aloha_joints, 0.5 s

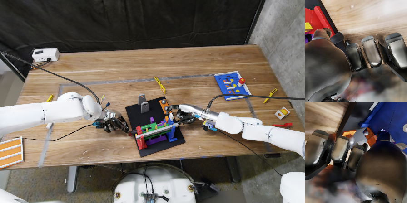R joints -14 -64 -86 -85 14 36 -11, 465 -84 58, -21 83 -52, -98 -21 5, 34, tips -19 -143 239, -18 -186 240, 3 -143 142, 23 -147 143, 40 -148 124. L joints -31 58 121 -114 -50 36 -10, 422 113 40, -57 -47 -67, 65 24 -72, 40, tips -46 142 233, -45 191 233, -19 151 138, 1 153 133, 18 163 120. Camera 34 36 875, 55 -5 -83, -10 -100 0
[-0.547, 1.012, 2.103, -1.990, -0.876, 0.622, -0.182, 0.42, -0.046, 0.142, 0.233, -0.045, 0.191, 0.233, -0.019, 0.151, 0.138, 0.001, 0.153, 0.133, 0.018, 0.163, 0.120, -0.247, -1.110, -1.495, -1.481, 0.239, 0.625, -0.195, 0.36, -0.019, -0.143, 0.239, -0.018, -0.186, 0.240, 0.003, -0.143, 0.142, 0.023, -0.147, 0.143, 0.040, -0.148, 0.124]

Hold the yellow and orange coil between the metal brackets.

[-0.613, 1.038, 2.103, -1.945, -0.847, 0.599, -0.297, 0.45, -0.046, 0.142, 0.233, -0.045, 0.191, 0.233, -0.019, 0.151, 0.138, 0.001, 0.153, 0.133, 0.018, 0.163, 0.120, -0.229, -1.155, -1.489, -1.475, 0.268, 0.666, -0.156, 0.38, -0.019, -0.144, 0.239, -0.018, -0.186, 0.240, 0.003, -0.143, 0.142, 0.023, -0.147, 0.143, 0.040, -0.148, 0.124]
